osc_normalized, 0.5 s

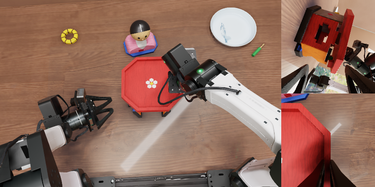R 317 -83 126, 39 -2 -92, -4 -100 1, 10. L 255 156 98, 40 -90 -16, 33 -2 94, 59. Camera 30 52 850, 33 0 -94, -6 -100 -2

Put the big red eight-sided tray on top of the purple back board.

[-0.012, 0.005, -0.020, -0.003, -0.077, -0.013, 1.00, 0.000, 0.000, 0.000, 0.000, 0.000, 0.000, -0.29]
